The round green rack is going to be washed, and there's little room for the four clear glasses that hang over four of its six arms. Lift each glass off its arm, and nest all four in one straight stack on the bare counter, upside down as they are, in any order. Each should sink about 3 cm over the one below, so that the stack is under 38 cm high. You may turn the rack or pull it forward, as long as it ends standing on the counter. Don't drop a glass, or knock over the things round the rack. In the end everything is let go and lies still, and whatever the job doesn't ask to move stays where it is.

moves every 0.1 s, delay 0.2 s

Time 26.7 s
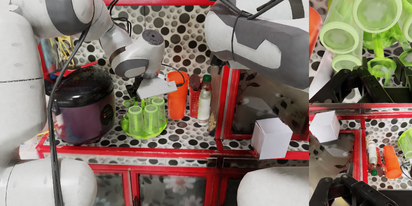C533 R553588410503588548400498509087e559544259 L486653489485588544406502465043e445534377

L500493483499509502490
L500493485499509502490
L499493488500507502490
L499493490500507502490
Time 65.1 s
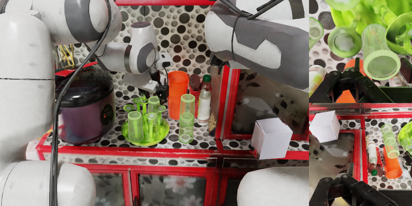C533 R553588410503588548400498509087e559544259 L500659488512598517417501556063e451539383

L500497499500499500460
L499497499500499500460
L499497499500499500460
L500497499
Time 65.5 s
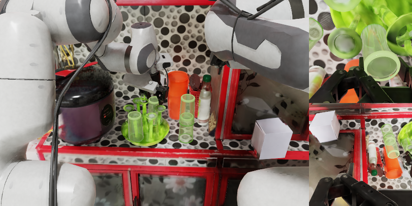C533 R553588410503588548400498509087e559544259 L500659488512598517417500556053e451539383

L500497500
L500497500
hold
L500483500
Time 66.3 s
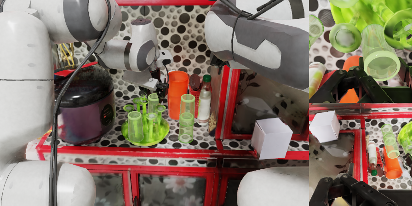C533 R553588410503588548400498509087e559544259 L500656489512598518417500556053e451538381

L503441497497500499490
L504443497497500498490
L505445498496500497490
L506447497496500497490
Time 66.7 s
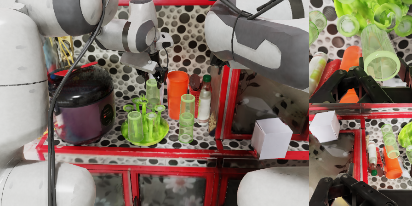C533 R553588410503588548400498509087e559544259 L499639488510598520417497556053e450532373

L507449497496500497490
L510464484497497497490
L513479471497493497490
L515491459496490497490
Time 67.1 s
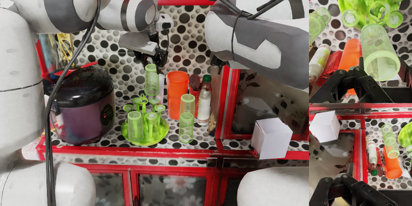C533 R553588410503588548400498509087e559544259 L498622488509598520416496554053e449528367

L516497450496488497490
L519495448497488497490
L523491449498488497490
L520491461499491497490
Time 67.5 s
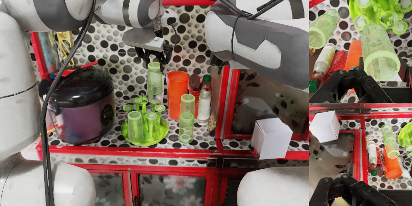C533 R553588410503588548400498509087e559544259 L501617478507598520411497545053e449524359

L527487472499493497490
L533484480499494498490
L535484486499495498490
L540483493498497499490
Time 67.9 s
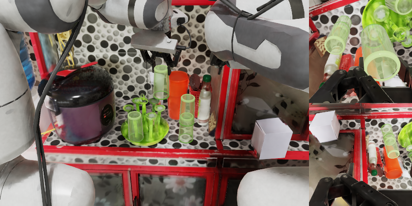C533 R553588410503588548400498509087e559544259 L507614466506598520407499536053e450521350

L540481500
L538480506
L535483510
L530495512
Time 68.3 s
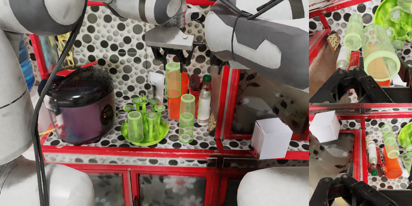C533 R553588410503588548400498509087e559544259 L517609462507597521405499532053e451521348

L525505512
L521512512497501500490
L519512511497501500490
L518510510
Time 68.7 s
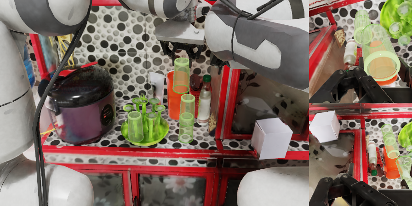C533 R553588410503588548400498509087e559544259 L523605462507597522405499532053e452522350

L518508510
L518506510
L518506510
L517505510
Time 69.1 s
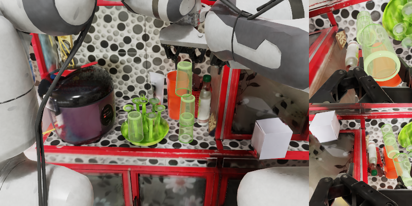C533 R553588410503588548400498509087e559544259 L526609462506598520405499532053e454523353

L514504510
L513502511
L511501511
L511500510
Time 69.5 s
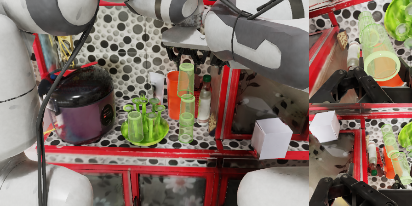C533 R553588410503588548400498509087e559544259 L528611462505598520405499532053e454524355

L511500510
L510501509
L506501507
L503501504
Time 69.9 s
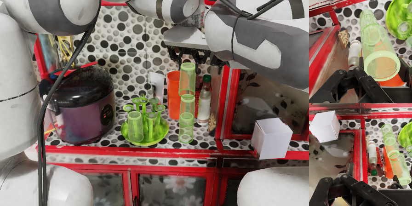C533 R553588410503588548400498509087e559544259 L530611464506598520405499532053e455524356

hold
L497499499
L496498497
L496498497
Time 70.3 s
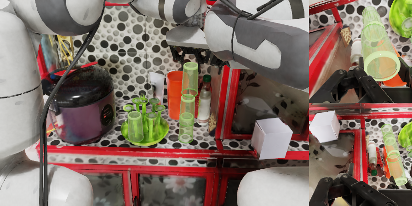C533 R553588410503588548400498509087e559544259 L532611466507598520406500533053e456525359

L497498497
L498499497
L498499497
L498499497
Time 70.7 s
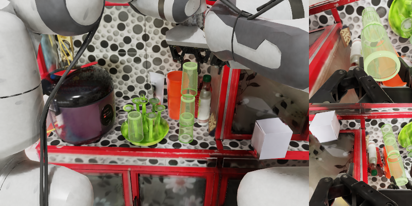C533 R553588410503588548400498509087e559544259 L531611466507598519405500533053e456525359

L498499498
L498499498
L498500498
L498501498
L498501498
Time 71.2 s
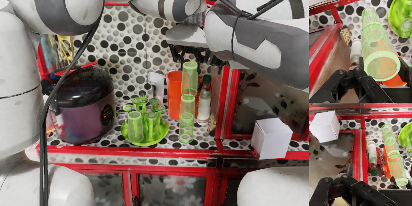C533 R553588410503588548400498509087e559544259 L531611465507598519406500533053e456525358

L498502499
L499501499
hold
hold
hold
